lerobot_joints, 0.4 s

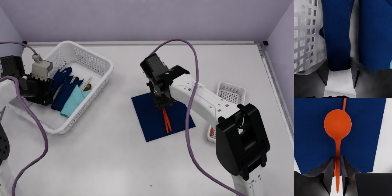R joints 31 125 103 -49 11 15, 412 -75 59, 38 0 -93, 24 -97 10, 11. L joints 12 121 85 -26 17 28, 472 384 20, 50 -18 -85, -33 -95 0, 39. Camera 6 0 813, 50 -2 -87, -2 -100 1
{"right_j1.pos": 31.2, "right_j2.pos": 125.0, "right_j3.pos": 103.3, "right_j4.pos": -48.6, "right_j5.pos": 11.3, "right_j6.pos": 15.0, "right_grip.pos": 13, "left_j1.pos": 12.5, "left_j2.pos": 120.7, "left_j3.pos": 85.2, "left_j4.pos": -25.6, "left_j5.pos": 17.0, "left_j6.pos": 28.4, "left_grip.pos": 46}

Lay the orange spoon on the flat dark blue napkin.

{"right_j1.pos": 32.6, "right_j2.pos": 128.2, "right_j3.pos": 103.6, "right_j4.pos": -43.6, "right_j5.pos": 12.2, "right_j6.pos": 16.1, "right_grip.pos": 0, "left_j1.pos": 12.3, "left_j2.pos": 119.7, "left_j3.pos": 87.6, "left_j4.pos": -30.0, "left_j5.pos": 16.2, "left_j6.pos": 28.6, "left_grip.pos": 0}
